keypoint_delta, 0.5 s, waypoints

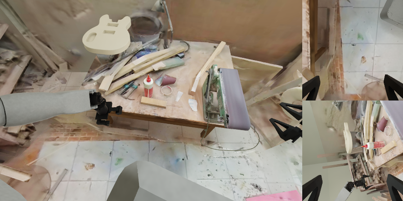R 471 493 252, -50 26 83, 13 97 -22, 89. L -252 803 384, 10 100 0, -2 0 -100, 89. Base. Head 24 58. Camera 968, 0 85 53, 100 0 0

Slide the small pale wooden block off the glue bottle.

L500500500500500500500500500 B519484482
